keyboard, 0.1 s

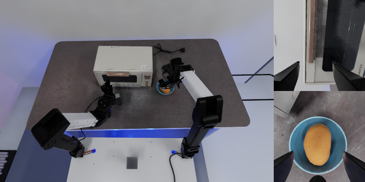R 190 802 522, -15 94 32, 90 0 43, 73. L -165 739 480, 2 5 100, 7 100 -5, 51. Camera 917, -1 86 50, 100 1 0

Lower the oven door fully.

L> d2 r1 w2 j2 x1
